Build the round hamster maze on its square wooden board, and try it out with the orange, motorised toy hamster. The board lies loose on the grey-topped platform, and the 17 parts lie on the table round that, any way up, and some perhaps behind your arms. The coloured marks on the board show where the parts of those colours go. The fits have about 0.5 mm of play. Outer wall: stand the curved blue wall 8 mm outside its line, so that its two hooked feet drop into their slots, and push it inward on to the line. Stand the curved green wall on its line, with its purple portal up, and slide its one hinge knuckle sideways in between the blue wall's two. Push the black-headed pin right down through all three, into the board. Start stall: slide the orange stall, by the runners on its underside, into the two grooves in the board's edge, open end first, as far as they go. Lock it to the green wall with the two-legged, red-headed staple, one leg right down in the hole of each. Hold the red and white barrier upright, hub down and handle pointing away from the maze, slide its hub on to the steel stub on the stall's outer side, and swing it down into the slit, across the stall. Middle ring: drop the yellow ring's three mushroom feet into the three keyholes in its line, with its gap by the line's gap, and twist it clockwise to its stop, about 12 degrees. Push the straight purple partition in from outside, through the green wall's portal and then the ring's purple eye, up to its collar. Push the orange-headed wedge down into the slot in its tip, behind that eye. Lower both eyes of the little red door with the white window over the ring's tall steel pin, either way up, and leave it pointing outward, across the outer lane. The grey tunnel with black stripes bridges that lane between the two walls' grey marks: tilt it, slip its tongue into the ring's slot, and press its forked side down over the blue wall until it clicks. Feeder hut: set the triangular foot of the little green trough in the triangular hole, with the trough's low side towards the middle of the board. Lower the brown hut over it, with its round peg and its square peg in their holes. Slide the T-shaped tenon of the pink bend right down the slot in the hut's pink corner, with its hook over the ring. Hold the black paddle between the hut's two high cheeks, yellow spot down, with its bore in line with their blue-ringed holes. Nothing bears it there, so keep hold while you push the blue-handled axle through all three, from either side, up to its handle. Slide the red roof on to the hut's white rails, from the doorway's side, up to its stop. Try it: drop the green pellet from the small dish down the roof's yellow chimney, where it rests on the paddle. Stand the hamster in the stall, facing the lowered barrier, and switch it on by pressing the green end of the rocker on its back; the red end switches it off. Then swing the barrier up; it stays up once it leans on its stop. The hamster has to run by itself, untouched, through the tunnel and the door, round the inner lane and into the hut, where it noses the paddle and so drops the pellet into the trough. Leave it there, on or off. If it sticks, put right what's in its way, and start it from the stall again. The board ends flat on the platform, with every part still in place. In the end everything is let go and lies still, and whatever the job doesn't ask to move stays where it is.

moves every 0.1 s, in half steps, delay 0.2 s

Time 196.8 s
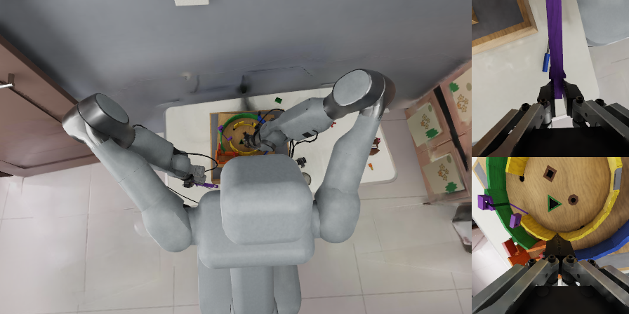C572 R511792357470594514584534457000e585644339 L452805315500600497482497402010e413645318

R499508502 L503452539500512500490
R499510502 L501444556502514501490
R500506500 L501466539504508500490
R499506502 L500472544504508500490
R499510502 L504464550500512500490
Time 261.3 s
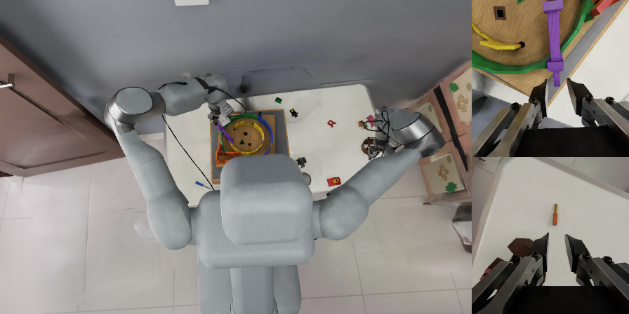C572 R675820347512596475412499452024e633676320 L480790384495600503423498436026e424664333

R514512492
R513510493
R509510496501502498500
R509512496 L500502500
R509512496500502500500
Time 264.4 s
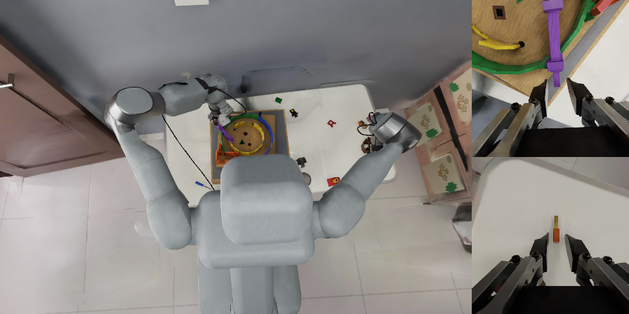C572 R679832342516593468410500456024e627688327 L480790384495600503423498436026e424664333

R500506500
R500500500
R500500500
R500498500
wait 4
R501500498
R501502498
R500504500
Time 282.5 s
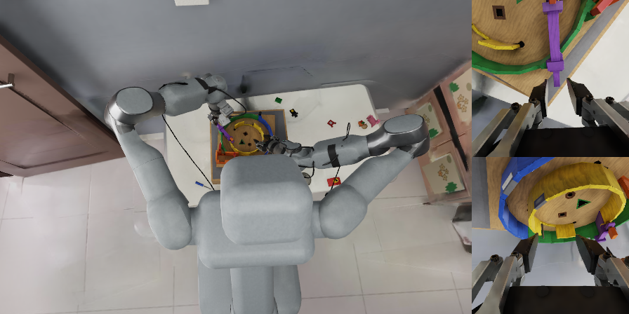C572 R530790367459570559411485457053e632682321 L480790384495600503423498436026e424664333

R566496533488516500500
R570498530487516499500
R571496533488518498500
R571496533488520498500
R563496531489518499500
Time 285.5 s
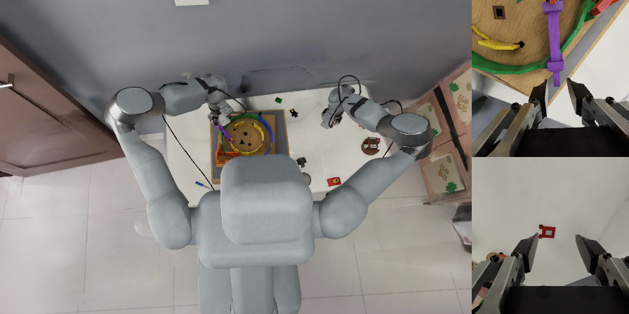C572 R622815397517597518421503561053e633683321 L480790384495600503423498436026e424664333

R524520507498508495500
R516518504499506497500
R512518502
R510516503499502497500
R507512504499502497500
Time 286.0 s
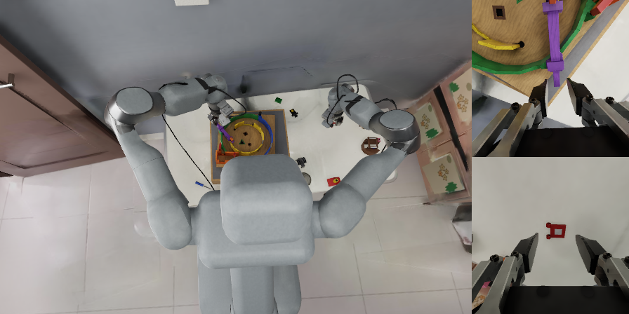C572 R628821399522596514426507567053e628687326 L480790384495600503423498436026e424664333

R505512503
R508512502498504499500
R505512503
R504508505
R504506500
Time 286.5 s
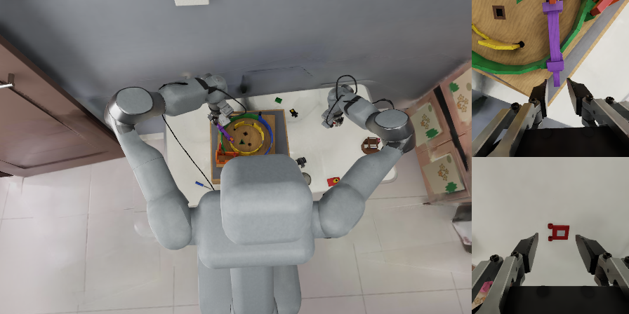C572 R630824399523596513427508568053e626689328 L480790384495600503423498436026e424664333

hold
hold
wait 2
R496506502
R498510503
R498510503
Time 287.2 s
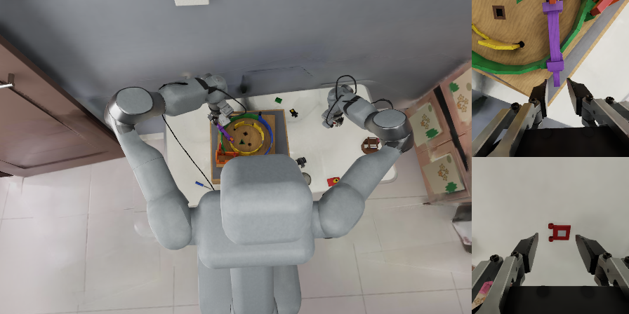C572 R630825399524596513428509568053e626690328 L480790384495600503423498436026e424664333

R501510503501502498500
R498512503
R496512502
R501510503
R505512503
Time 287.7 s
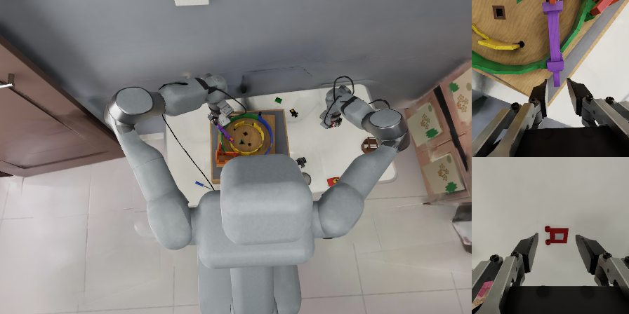C572 R630828400524596513428509569053e624692330 L480790384495600503423498436026e424664333

R505512503
R504512500
R503512502
R503512502
R503510502
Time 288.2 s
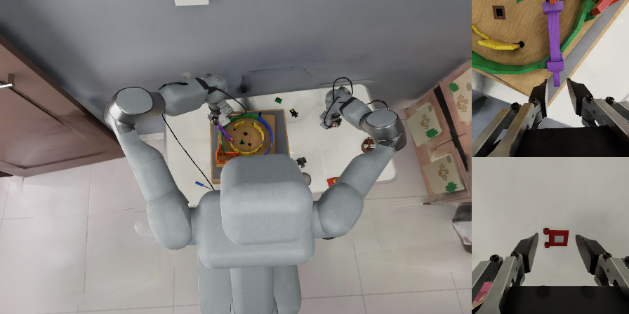C572 R631831401525596513428509569053e623694330 L480790384495600503423498436026e424664333

R502508501
R500506500
R500506500
R500506500
R500506500
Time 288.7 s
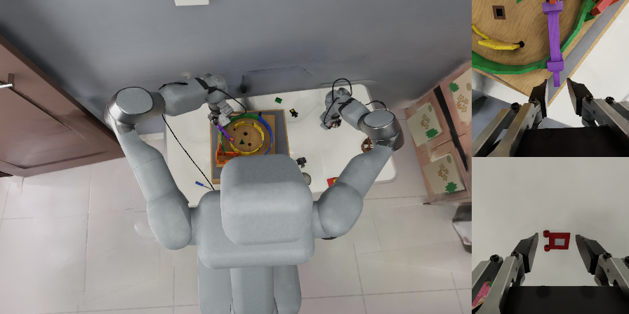C572 R631833401525596513428509569053e622696331 L480790384495600503423498436026e424664333

hold
R498504499
R500500500
hold
hold
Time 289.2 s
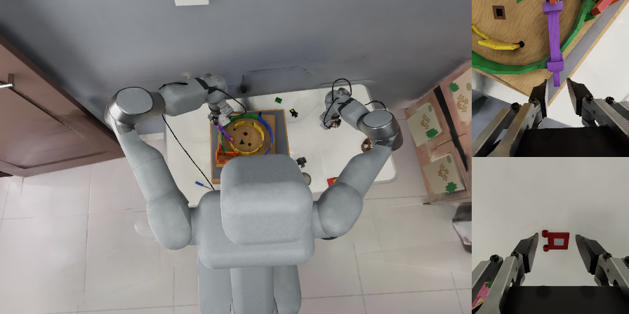C572 R631834402525596513428509569053e621697331 L480790384495600503423498436026e424664333

hold
R500500500500500500460
R500500500500500500460
R500500500500500500460
R501500498500500500464
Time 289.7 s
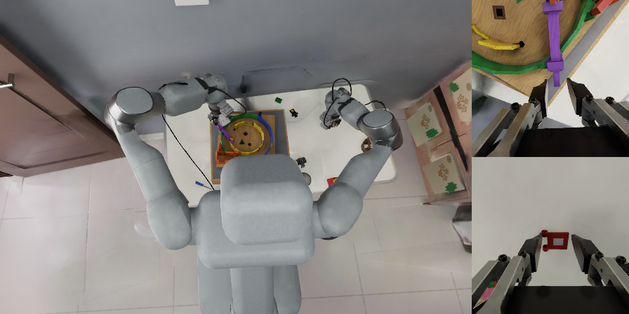C572 R631833402524596513428509569040e622697331 L480790384495600503423498436026e424664333

R501500498500500500464
R500500500500500500464
R492480498502502504490 L503490499500504500500
R481460496503504506490 L503478499501506498500
R459452495507508516490 L505474498504512498494
R437456497510510524490 L508476498504516498494
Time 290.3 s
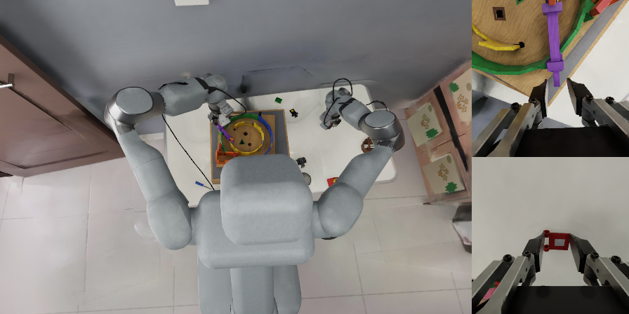C572 R630831401523596514429507570036e623695330 L480790384495600503423498437026e424664333

R444466494509508521490 L509482496504514498495
R441466494507508520490 L508482498505512496500
R434466490506510522490 L508480498505514496500
R435464493508510523490 L508480498504514498500
R433466492506510522490 L511478497504514498500
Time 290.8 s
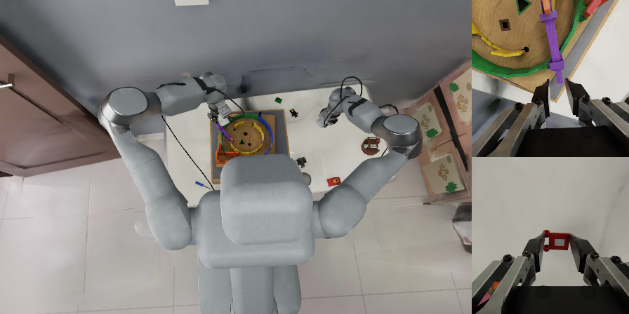C572 R617822400507598519436490576036e632689322 L482785383498600507415502447021e422660331

R433466492506510522490 L510478499505514496500
R431464493506508522490 L510476499506514497500
R457476494504506514490 L505484498504508498500
R456476496503506515490 L508484498504510498500
R444470494504510521490 L507480499505514498500
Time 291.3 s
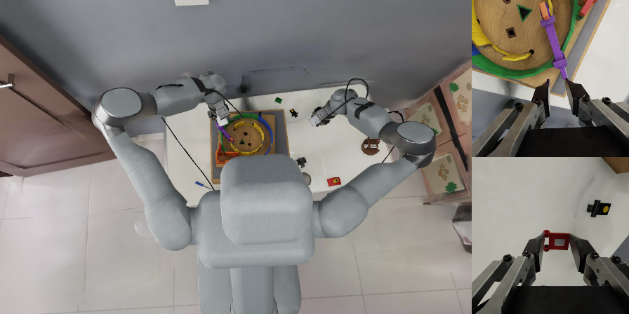C572 R600814398491597524446475580036e637687315 L484780383501599511410505457021e419657328

R441468494504510521490 L508476498504514498500
R436468491502510522490 L510476499505514496500
R434466490502510522490 L508476502506514497500
R434466490503510520490 L508476498506514497500
R458478493502506513490 L505484498504508498500
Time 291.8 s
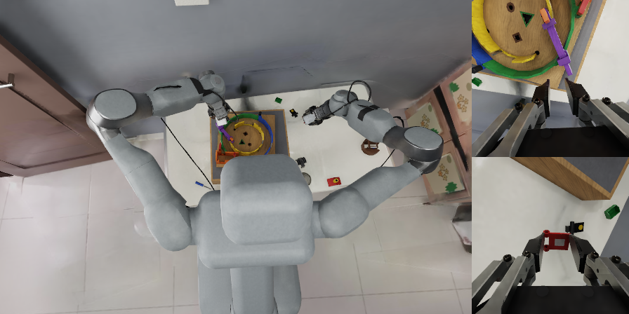C572 R585807396476593527459465584036e640687311 L485775383504599514406509468021e417654326

R457478492501506514490 L506482497504508500500
R445474492500510521490 L510476499507512499500
R439470491500508521490 L512472500506514497500
R440470489500508521490 L510474499506514497500
R435468489499510522490 L512474500508514498500
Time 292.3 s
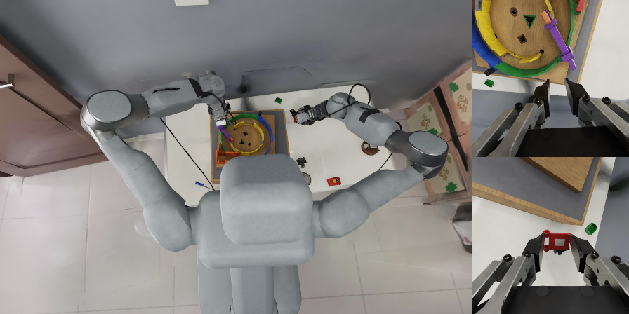C572 R571799395464588531472458587036e642687307 L487770382507598518403511478021e416652324

R435470489497508521490 L513474498505512498500
R461480492500504512490 L507484499503508499500
R460480493499506513490 L508482502505508498500
R444474489497508521490 L512478500508512498500
R440470489497508521490 L516474500508514498500
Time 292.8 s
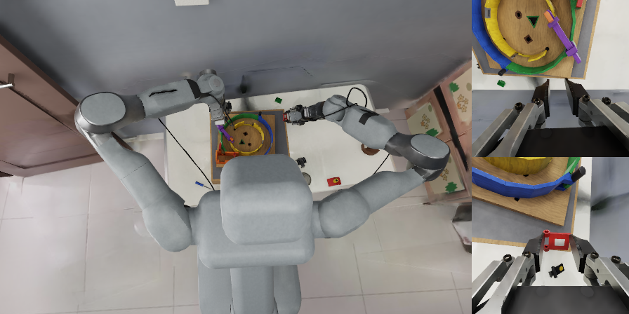C572 R558793393452582533484456588036e643688306 L489765382510597522402513488021e414650321

R440470489497506521490 L519478499507514499500
R437468490497506521490 L522480498507512499500
R435470489497506521490 L523480497508512498500
R458482490498504512490 L515488497505510498500
R459482488497504514490 L515492497505510498500
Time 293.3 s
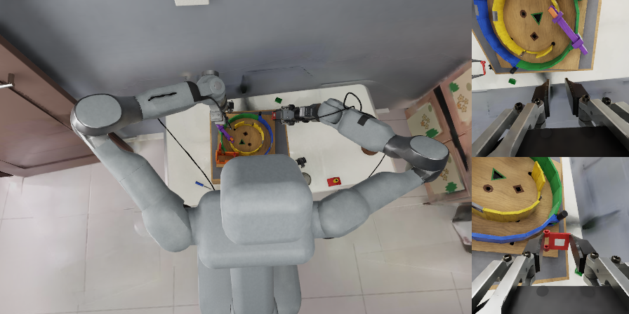C572 R541784391439571535502457590036e643690305 L493760383514595528401514501021e413648319

R443470491494506522490 L522494501509512500500
R436470487495504525490 L526494499507512499500
R438470488496504523490 L526496499507512499500
R438472488494504522490e491504516 L522496498509512500500
R432468487494502522490e489504519 L524498495509512500500
